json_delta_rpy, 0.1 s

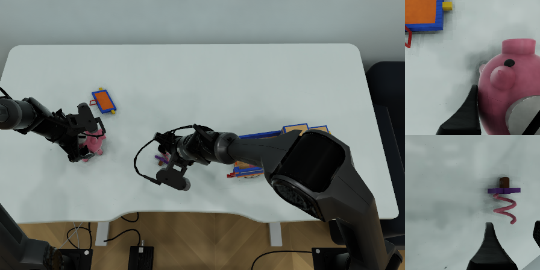R 299 77 69, 32 34 -89, 29 86 43, 48. L 327 326 50, 13 -23 -96, -88 -48 -1, 76. Camera -3 6 854, 40 -1 -92, 0 -100 1

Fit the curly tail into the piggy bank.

{"right": {"grip": 0.47}, "left": {"grip": 0.34}}
